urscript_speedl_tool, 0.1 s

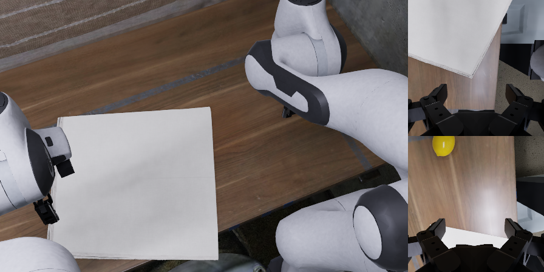R 180 995 668, 0 100 -2, 26 -2 -97, 85. L -320 965 399, 2 100 -5, 43 -6 -90, 85. Camera 1252, 0 87 50, 100 0 0

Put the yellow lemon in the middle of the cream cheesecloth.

speedl(in_tool([0.082, -0.056, 0.050, 0.01, 0.00, 0.20]), a=5) # right
rq_move(0) # right
speedl(in_tool([0.000, 0.000, 0.000, 0.00, 0.00, 0.00]), a=5) # left
rq_move(0) # left
